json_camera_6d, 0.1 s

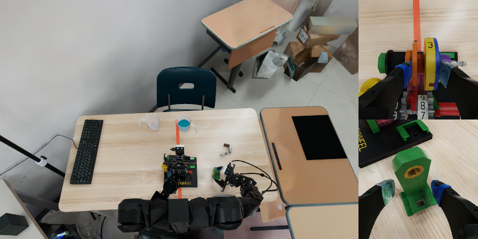R 200 300 1211, -75 -13 65, 50 -76 43, 51. L 5 206 1171, 2 -18 98, 100 0 -2, 35. Camera 1242, -2 -50 -87
{"right": {"position": [0.200, 0.300, 1.211], "rotation": [-0.435, -0.642, -0.631, 0.497, -0.756, 0.426], "gripper": 0.051}, "left": {"position": [0.005, 0.206, 1.171], "rotation": [-0.006, -0.984, -0.178, 1.000, -0.002, -0.021], "gripper": 0.035}}

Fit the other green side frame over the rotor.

{"right": {"position": [0.199, 0.301, 1.214], "rotation": [-0.445, -0.640, -0.626, 0.496, -0.758, 0.423], "gripper": 0.051}, "left": {"position": [0.005, 0.206, 1.171], "rotation": [-0.007, -0.984, -0.179, 1.000, -0.004, -0.021], "gripper": 0.022}}
